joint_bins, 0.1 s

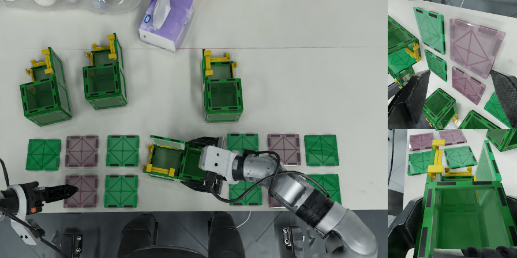R joints -43 -60 54 -18 47 14 31, 241 -6 70, 14 87 -47, 99 -14 2, 81. L joints -47 109 -86 1 71 -34 47, 171 258 53, 27 -63 -73, -3 75 -66, 67. Camera 123 -20 860, 24 1 -97, 4 -100 0

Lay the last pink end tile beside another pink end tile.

128 128 128 128 128 128 128 197 125 134 131 127 130 122 132 202
